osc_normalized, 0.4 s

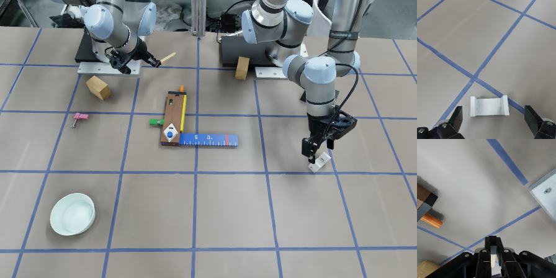R 134 -163 86, -38 37 -85, -70 -72 -1, 12. L 514 409 63, 41 29 -87, 58 -81 0, 88. Camera 891 -2 803, -51 5 -86, 1 100 5

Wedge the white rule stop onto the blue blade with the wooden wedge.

[0.000, 0.000, 0.000, 0.000, 0.000, 0.000, 1.00, 0.003, -0.002, 0.001, -0.008, 0.004, -0.001, -0.99]
